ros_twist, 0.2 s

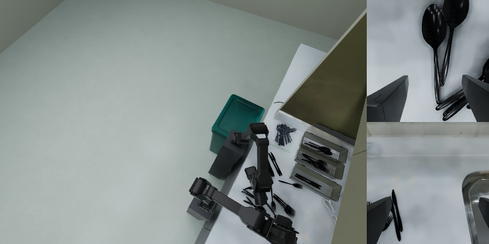R 353 -229 282, 78 -1 -63, -1 -100 0, 85. L 195 3 63, 15 20 -97, 71 -70 -3, 51. Camera -63 -363 1263, -23 37 -90, 85 52 0

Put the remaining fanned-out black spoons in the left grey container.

right_twist: {linear: {x: 0.000, y: 0.000, z: 0.000}, angular: {x: 0.00, y: 0.00, z: 0.00}}
right_gripper: {position: 0.085}
left_twist: {linear: {x: 0.015, y: 0.021, z: -0.062}, angular: {x: 0.01, y: 0.01, z: 0.01}}
left_gripper: {position: 0.052}
